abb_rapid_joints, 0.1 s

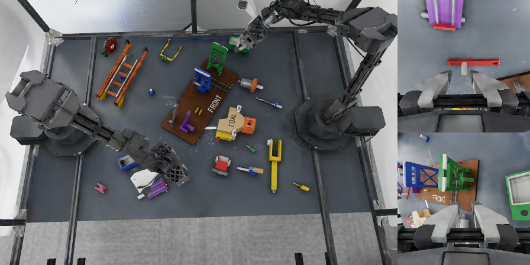R joints -62 13 23 50 56 -55, 273 -162 109, -21 64 -74, 75 -38 -54, 20. L joints -26 18 19 21 45 106, -140 65 42, 13 -23 -96, 83 56 -2, 34. Camera -319 -13 968, 30 1 -95, -2 -100 -1
T_ROB_R: MoveAbsJ [-62.4,12.7,22.9,50.4,55.8,-54.6], vmax, fine, tool0;
T_ROB_R: g_MoveTo 19.6;
T_ROB_L: MoveAbsJ [-25.7,18.3,19.4,21.3,45.4,106.5], vmax, fine, tool0;
T_ROB_L: g_MoveTo 34.1;

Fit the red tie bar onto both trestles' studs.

T_ROB_R: g_MoveTo 19.0;
T_ROB_L: MoveAbsJ [-25.2,20.2,19.9,22.0,44.2,105.5], vmax, fine, tool0;
T_ROB_L: g_MoveTo 34.4;
